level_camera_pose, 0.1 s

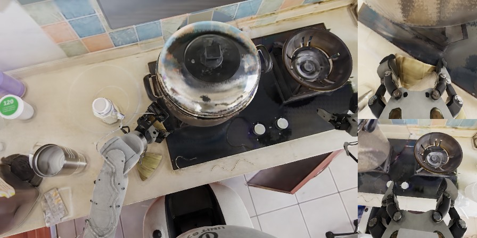R 465 654 201, -27 57 78, 95 0 32, 104. L -70 851 192, 44 69 58, 73 10 -67, 96. Camera 863, 0 97 23, 100 0 0
R616663300473557578595500532104 L483713298544569558573510433096

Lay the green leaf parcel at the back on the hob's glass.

L482713297543570557573510432074
